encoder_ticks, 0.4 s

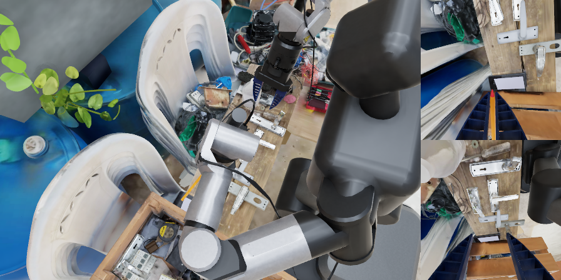R joints -47 -91 71 -134 101 -37 -114, 237 -176 212, 6 41 -91, -97 22 3, 53. L joints -71 57 -67 -127 67 83 110, 318 97 255, 17 -9 -98, -94 28 -19, 8. Camera 196 433 1295, 14 -36 -92, -94 -35 0
1518,1010,2851,525,3194,1625,757,53,1235,2693,1285,604,2813,2996,3305,8

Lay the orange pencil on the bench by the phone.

1518,1010,2851,525,3194,1625,757,54,1247,2637,1272,698,2807,2970,3336,0
